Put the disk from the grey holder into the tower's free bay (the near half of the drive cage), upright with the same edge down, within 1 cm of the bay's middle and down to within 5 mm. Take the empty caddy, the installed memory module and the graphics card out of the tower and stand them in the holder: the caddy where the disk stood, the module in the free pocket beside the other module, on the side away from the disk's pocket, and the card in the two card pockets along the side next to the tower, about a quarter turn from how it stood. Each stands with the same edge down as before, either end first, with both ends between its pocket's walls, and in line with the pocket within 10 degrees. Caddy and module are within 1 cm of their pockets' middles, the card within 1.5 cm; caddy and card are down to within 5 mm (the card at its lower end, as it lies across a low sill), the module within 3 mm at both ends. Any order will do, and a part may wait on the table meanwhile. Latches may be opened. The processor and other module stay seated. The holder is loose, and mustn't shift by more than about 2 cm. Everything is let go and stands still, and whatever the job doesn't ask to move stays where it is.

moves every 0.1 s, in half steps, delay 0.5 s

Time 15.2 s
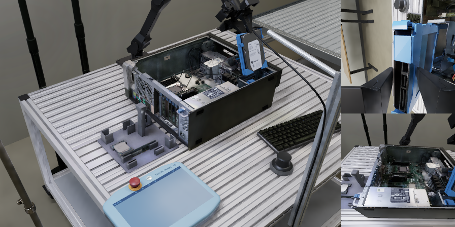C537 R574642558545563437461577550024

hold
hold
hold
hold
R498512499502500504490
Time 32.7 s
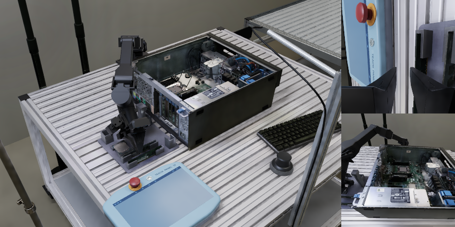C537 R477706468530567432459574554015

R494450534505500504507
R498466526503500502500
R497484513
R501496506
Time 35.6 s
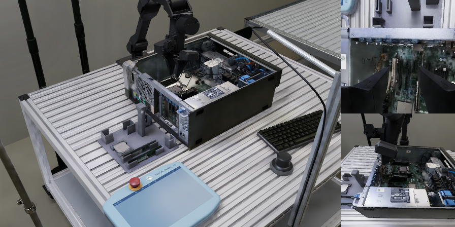C537 R505674531485594470437515577034

R497508500
hold
hold
hold
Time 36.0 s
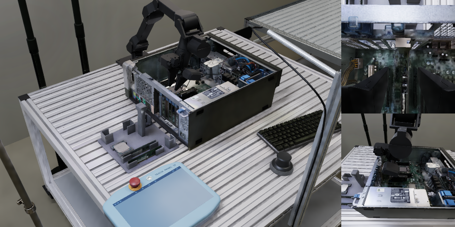C537 R503686533470592476438501579034

R487510487
R474520478
R468518475
R473512479
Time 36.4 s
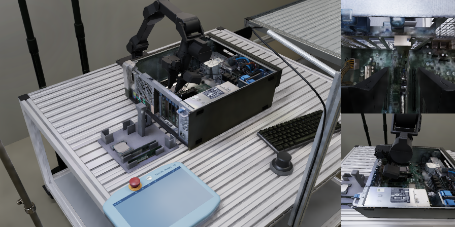C537 R503687533469592476438500579034

R486504489
R495502496
hold
hold
hold
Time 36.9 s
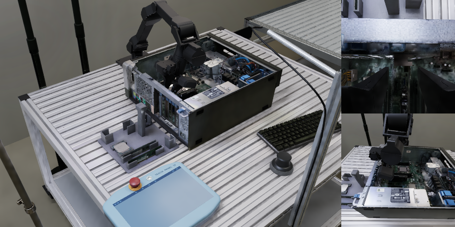C537 R498690529469592476439500579034

hold
R500500500500500500466
R501500498500500500466
R501500498500500500480
R500500500500500500483
R500500500500500500483
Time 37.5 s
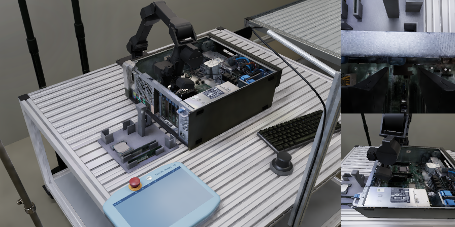C537 R497690528469592476438500579034

R500500500500500500483
hold
hold
R500496500
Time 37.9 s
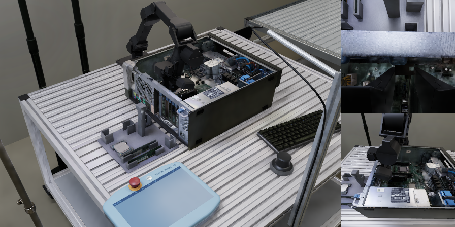C537 R497690528469592476438500579018

R500496500
R502492501
R500490500
R500488500
R501486498
R503482500
R500478500
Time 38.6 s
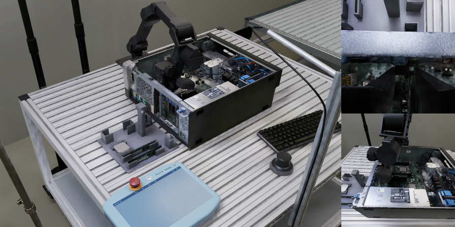C537 R497690528469592476438499579018

R506464505494500498490
R510456510494500498490
R510458513
R511468511497500498490
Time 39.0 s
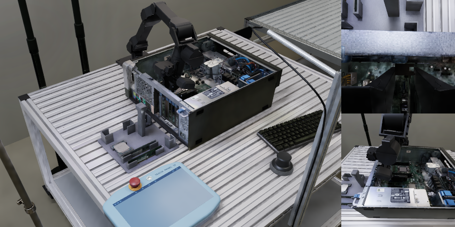C537 R498689528469592478438498579018

R504482505
R502492501
hold
hold
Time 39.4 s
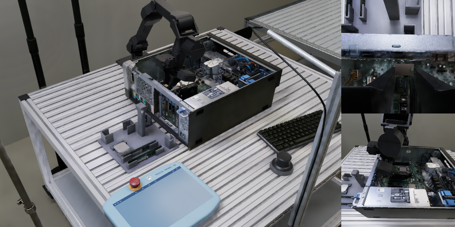C537 R499682530470592475438501578018

R498478506497494500490
R496458512496486499490
R492424527492472497490
R487400536490462497490
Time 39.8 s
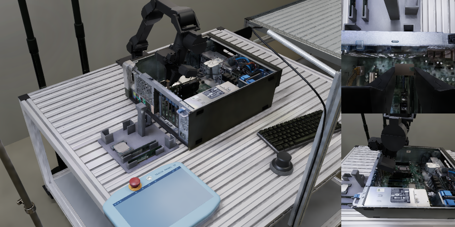C537 R499680531470592474438502579018

R481384531484448501490
R476376524480440502490
R475386506478434508490
R476394489475434513490
R484418462472436513490
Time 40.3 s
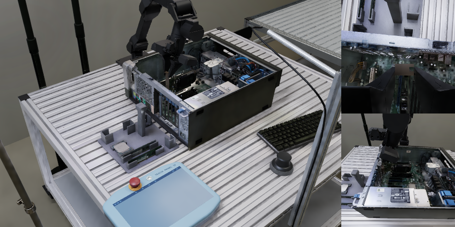C537 R498666535477591466426506567018

R493434447472436513490
R503464421472436513490
R511484405472434513490
R505498395469436514490
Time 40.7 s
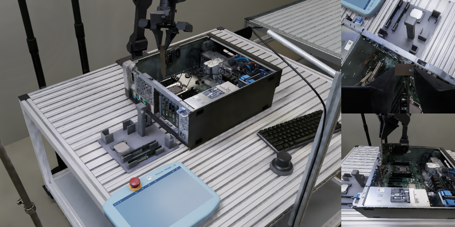C537 R493643537492584447404509528018

R501500394466438514490
R501536404475450513490
R503570411487458513490
R514604440509476507490
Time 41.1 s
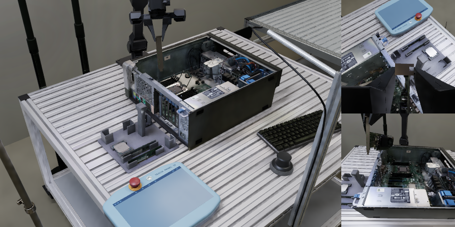C537 R492635522513573433402502483018

R520618465523488503490
R522606482524496501490
R517590488522498502490
R511560493514498501490
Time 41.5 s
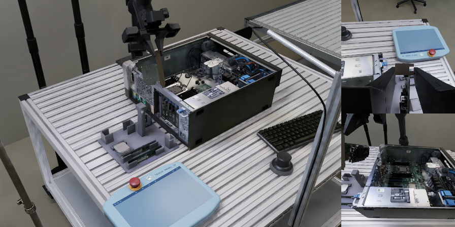C537 R493643502533564430415488449018

R508540496510498500490
R504518498
hold
hold
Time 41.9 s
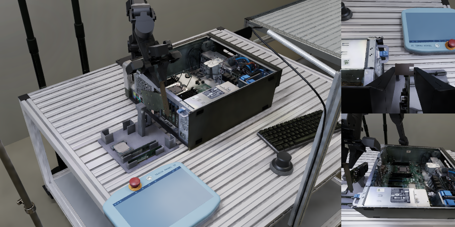C537 R496665497535574443418495443018

hold
hold
hold
R501516498503500502490
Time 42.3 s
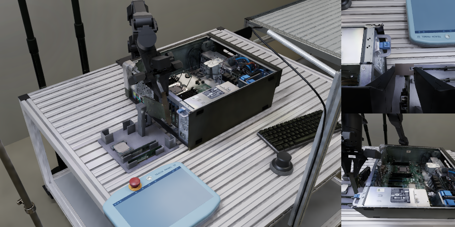C537 R497670497535577447418498442018

R502534497506498505490
R504544495506498505490
R504542495508498503490
R502536497507498501490
R499536494506498499490
R501530496506498499490
R501526496
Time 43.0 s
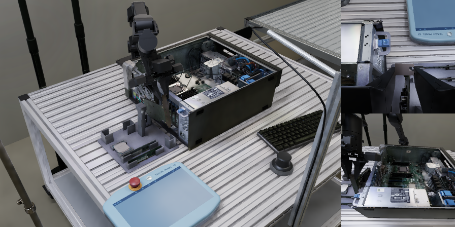C537 R497675497534579450419498441018

R500524497504500498490
R500524497
R500524497504498498490
R500522497
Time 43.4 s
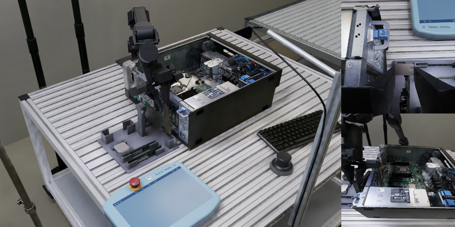C537 R497682496535581453419501441018

R500512500
R500506500
hold
hold
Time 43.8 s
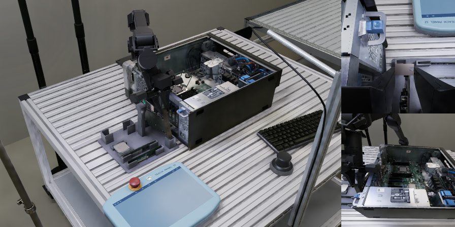C537 R497686495536582455420503441018

hold
hold
hold
hold
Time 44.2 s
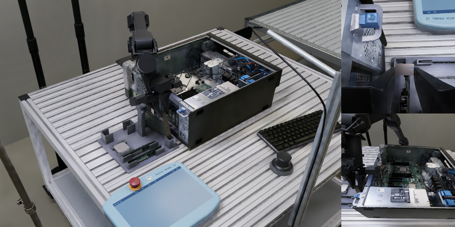C537 R497688495536582456420503440018

hold
R500502500502500501514
R500500500502500501510
R498498499500500500509
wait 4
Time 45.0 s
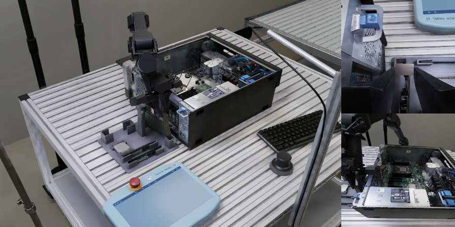C537 R497687495536582456420503440032

hold
R495484506
R493470509
R485458513497500500500
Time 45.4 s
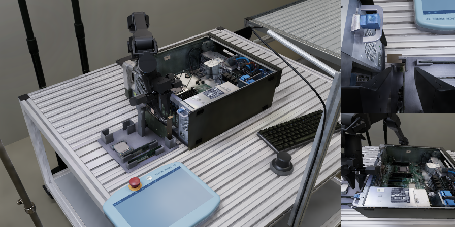C537 R497688495536582456420503440026

R482454516
R479450524496500499500
R474448530493498499500
R480458525494498501500
R485472519
R494486511
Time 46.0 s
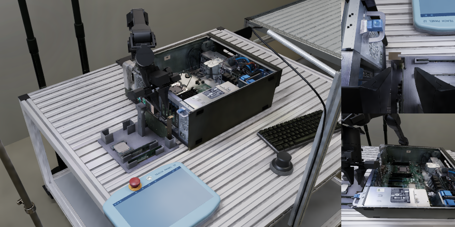C537 R495680497536582455420502440026

R499496504
hold
hold
hold
